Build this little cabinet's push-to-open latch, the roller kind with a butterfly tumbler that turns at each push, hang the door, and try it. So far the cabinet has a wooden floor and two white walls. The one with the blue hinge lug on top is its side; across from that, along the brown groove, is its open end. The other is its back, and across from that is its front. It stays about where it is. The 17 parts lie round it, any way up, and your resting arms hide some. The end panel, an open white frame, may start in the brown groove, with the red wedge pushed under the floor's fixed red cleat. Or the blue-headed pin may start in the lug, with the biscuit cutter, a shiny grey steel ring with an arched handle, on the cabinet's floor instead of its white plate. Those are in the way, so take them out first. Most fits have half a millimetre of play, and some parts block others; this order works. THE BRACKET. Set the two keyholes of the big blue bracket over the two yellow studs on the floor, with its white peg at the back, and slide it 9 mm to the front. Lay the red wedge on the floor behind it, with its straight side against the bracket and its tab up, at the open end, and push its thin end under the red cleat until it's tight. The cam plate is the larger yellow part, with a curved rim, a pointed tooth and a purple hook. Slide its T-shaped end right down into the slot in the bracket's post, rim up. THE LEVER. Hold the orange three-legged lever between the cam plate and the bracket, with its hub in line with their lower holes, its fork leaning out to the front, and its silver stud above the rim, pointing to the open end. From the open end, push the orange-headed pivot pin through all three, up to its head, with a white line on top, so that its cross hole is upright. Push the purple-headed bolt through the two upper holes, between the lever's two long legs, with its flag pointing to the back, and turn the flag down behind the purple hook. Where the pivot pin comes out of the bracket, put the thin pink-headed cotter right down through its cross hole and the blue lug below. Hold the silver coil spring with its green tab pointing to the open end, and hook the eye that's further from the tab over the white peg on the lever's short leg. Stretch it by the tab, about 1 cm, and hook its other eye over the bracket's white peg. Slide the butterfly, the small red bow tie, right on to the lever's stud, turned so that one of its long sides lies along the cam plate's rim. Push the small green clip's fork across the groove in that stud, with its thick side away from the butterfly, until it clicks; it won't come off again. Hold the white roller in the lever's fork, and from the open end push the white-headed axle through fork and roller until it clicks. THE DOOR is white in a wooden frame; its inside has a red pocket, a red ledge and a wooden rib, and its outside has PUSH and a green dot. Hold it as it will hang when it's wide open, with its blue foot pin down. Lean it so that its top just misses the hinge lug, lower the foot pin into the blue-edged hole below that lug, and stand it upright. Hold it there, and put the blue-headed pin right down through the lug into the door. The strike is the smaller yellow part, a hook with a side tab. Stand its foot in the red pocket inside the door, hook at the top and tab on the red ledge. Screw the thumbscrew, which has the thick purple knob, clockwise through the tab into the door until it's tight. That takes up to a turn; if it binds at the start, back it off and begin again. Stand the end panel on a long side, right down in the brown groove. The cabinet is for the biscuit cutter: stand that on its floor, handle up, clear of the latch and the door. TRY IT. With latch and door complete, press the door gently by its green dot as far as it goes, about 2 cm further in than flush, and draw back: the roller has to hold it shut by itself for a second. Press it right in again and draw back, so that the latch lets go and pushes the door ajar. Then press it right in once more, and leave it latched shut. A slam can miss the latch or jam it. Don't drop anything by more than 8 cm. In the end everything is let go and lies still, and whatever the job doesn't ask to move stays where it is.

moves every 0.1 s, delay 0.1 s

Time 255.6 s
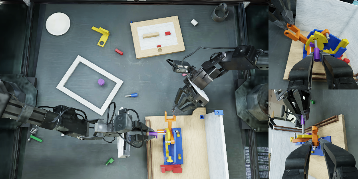C578 R534682271434543438499582558013 L518685254595529493501472404010

L506488497500501497500
L505487498500500497500
L505488499500500497500
L505488498500500497500
